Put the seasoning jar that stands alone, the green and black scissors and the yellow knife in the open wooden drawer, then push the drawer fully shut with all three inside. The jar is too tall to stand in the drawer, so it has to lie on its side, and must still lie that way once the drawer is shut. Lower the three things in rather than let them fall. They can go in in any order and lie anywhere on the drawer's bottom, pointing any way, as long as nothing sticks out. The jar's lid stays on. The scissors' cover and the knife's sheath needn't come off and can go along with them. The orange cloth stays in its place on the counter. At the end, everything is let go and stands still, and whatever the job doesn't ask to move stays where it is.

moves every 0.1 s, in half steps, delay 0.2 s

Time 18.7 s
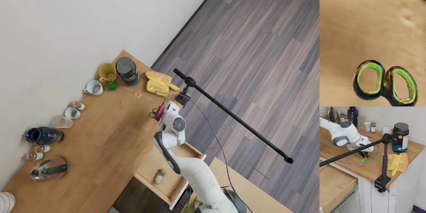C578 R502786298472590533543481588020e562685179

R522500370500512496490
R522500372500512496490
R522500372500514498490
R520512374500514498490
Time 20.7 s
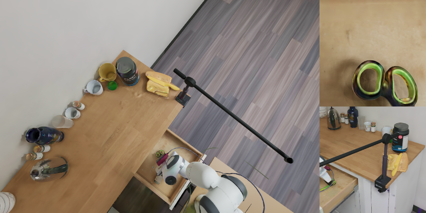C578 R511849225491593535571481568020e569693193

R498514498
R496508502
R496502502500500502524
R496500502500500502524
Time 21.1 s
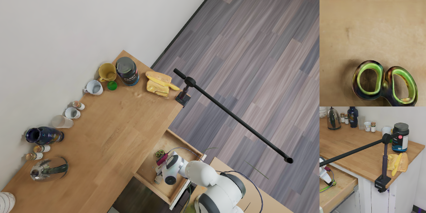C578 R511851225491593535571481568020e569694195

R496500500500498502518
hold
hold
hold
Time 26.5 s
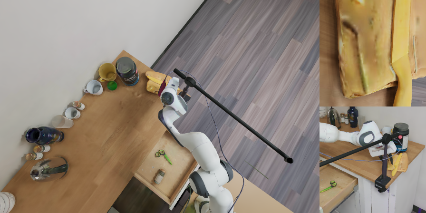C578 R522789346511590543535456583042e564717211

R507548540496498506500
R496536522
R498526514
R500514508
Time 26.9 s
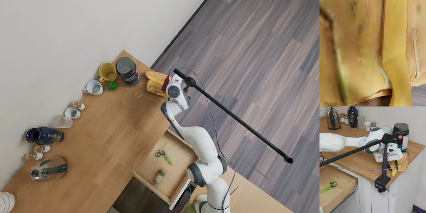C578 R525800355505592540535461585042e564733217

R504510508
R502508506
R500506502
R500504500500500500460
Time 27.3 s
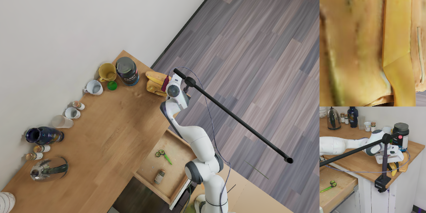C578 R525803357505592540535461585042e562740218

R500504500500500500460
R502502502500500500472
R502500502500500500473
R502500502500500500473
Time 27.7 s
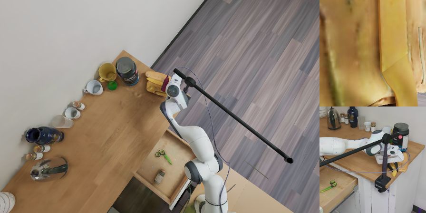C578 R525803357505592540534461585029e562740219

hold
R498484496
R496466494
R488446480
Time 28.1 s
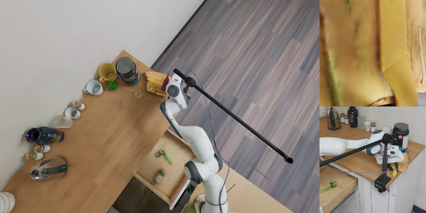C578 R525803357505592540534461585029e562741219

R484444468
R486462470
R494478482
R500496496
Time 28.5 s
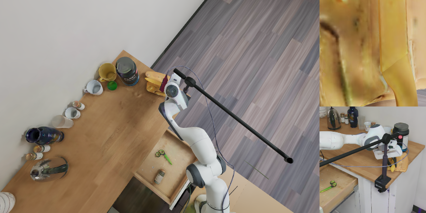C578 R523794354505592539534461586029e563731217

hold
hold
hold
hold
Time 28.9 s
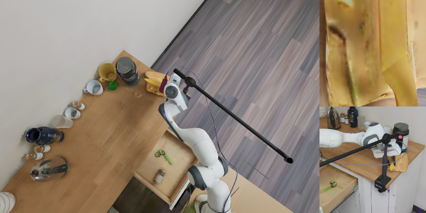C578 R522792351505592539534461586029e563727215

hold
hold
hold
hold
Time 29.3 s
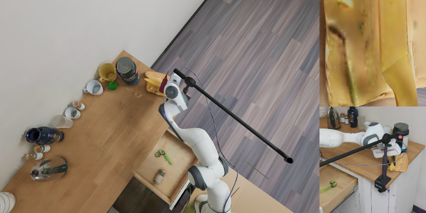C578 R522792351505592540534461585029e564726215

R490498484500506500490
R482496470500514500490
R469492438500524500490
R463490417500532498490
R479492392498526498490
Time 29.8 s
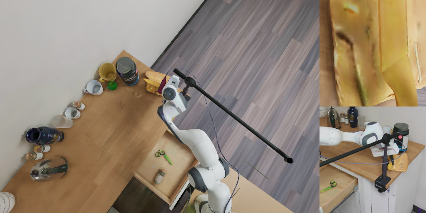C578 R519791347507592539541462583029e563721212

R498492380496520500490
R530496376496512502490
R542498379494504502490
R542502381494500504490
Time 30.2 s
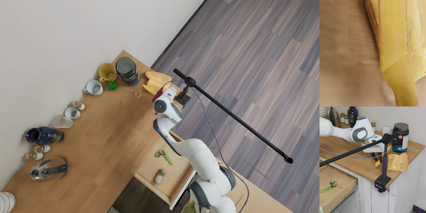C578 R515789327514592535554463575029e562705203

R542498383494500504490
R540498381494500502490
R540498379494502502490
R540496381494502504490
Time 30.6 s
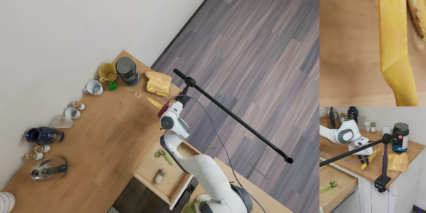C578 R523789302514594531556466576029e569687186

R542496383494500504490
R542496385492500504490
R538498382492500504490
R538498382494500504490
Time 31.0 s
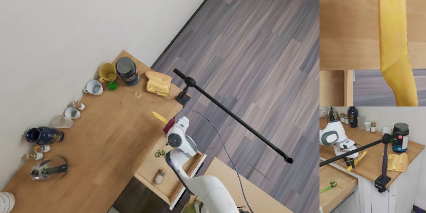C578 R533788274513596526557471577029e573676162

R538500382494500504490
R538514382494500504490
R536526386494502504490
R529552398494502504490e533504442
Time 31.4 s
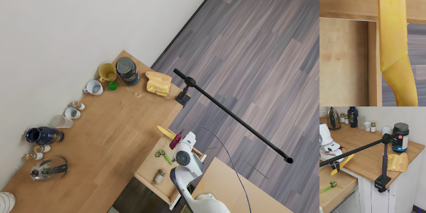C578 R541789249512597521557476578029e576672140

R523568408492502506490e528502468
R515594432492504504490
R511604452496504502490
R500618476496504502490
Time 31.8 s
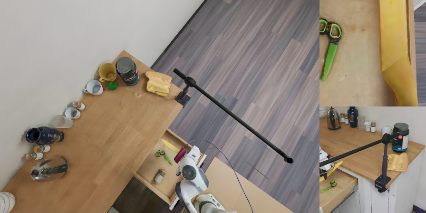C578 R548801227511598515559481578029e580673130

R498622490496504504490
R494620504498504502490
R492616508498504502490
R494606510e518556674
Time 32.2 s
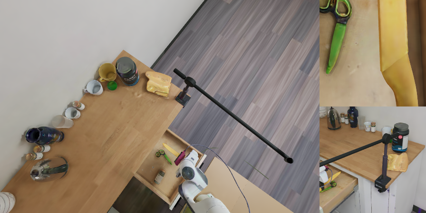C578 R549826220510599511561485578029e574673150

R492612506498504502490e510570668
R498600504e500566638
R502578508e493556598
R500538512
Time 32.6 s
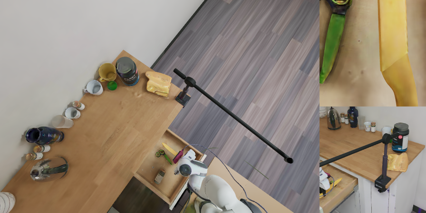C578 R548843220509599509563487577029e575680176

R498510512
R502506504
R504508504
R502504508502502500525
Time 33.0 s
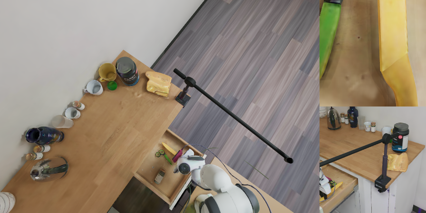C578 R548851220509599509563487576029e574687188

R500502508502502500525
R500502506502500498520
R500502508
R500502508
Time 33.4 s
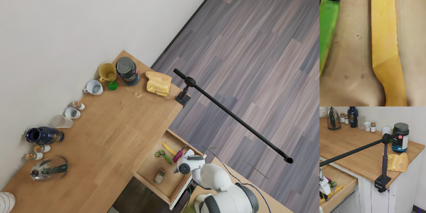C578 R548852220509599510564487576051e574688188

R502502504
hold
hold
hold
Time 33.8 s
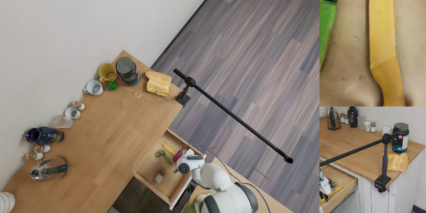C578 R548852221510599510564486576052e574688188

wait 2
R502480500498500500500
R506462498494500502500
R516422492490498502500
R524398488488498502500
R542376483482496500496e475428300
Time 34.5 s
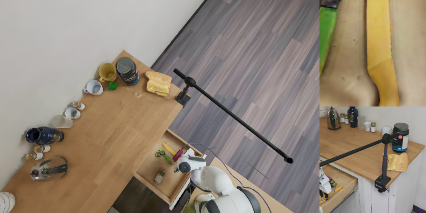C578 R548847222509599508563488576052e575684183

R560358477474496500500e465442270
R599360463464494504483e479456280
R629360448454492509485e495468296
R647394432448490517475e508482356
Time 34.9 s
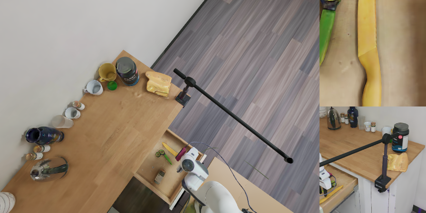C578 R555832223513599502563490577045e575676163

R653430432448490521481e519492428
R641492446456492519482e530500520
R614542472468496512490
R548580495484496502491
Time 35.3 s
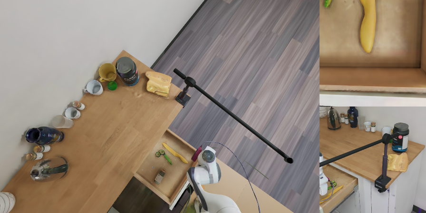C578 R581817213508596475559515579014e576673146

R512578506
R498548506
R500530500
R502512502
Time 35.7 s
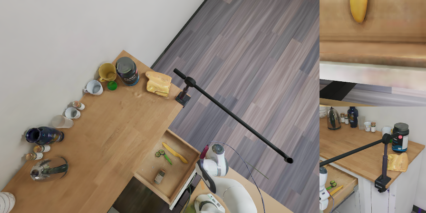C578 R592831211506593465557526578000e583675163

R502504500
hold
hold
hold
